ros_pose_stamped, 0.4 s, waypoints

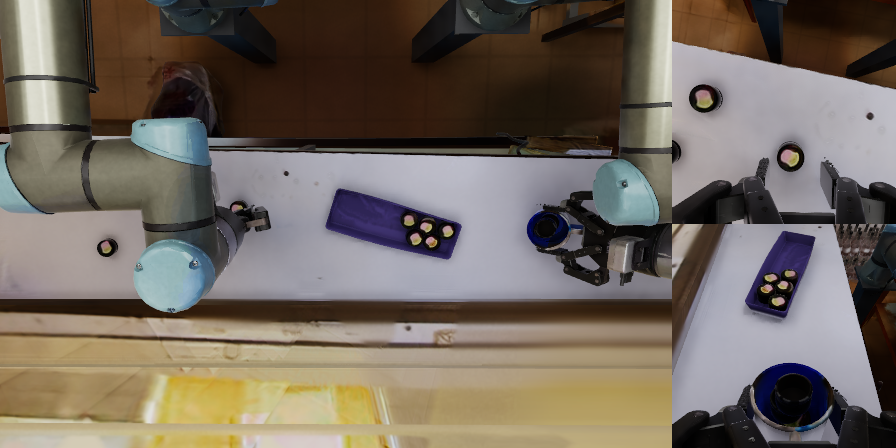R -430 -327 58, 0 60 -80, 100 1 0, 63. L -410 175 54, 0 -1 -100, 17 -98 1, 48. Camera -253 1 848, -21 1 -98, 0 -100 -1
right_pose: {position: {x: -0.4296, y: -0.3267, z: 0.0576}, orientation: {x: -0.668, y: -0.674, z: -0.224, w: 0.223}}
right_gripper: {position: 0.0634}
left_pose: {position: {x: -0.4102, y: 0.1754, z: 0.0535}, orientation: {x: 0.996, y: 0.087, z: 0.002, w: 0.003}}
left_gripper: {position: 0.0476}

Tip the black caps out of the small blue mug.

right_pose: {position: {x: -0.4343, y: -0.3301, z: 0.0583}, orientation: {x: -0.705, y: -0.693, z: -0.107, w: 0.106}}
right_gripper: {position: 0.0229}
left_pose: {position: {x: -0.4103, y: 0.1754, z: 0.0535}, orientation: {x: 0.996, y: 0.088, z: 0.003, w: 0.002}}
left_gripper: {position: 0.0480}
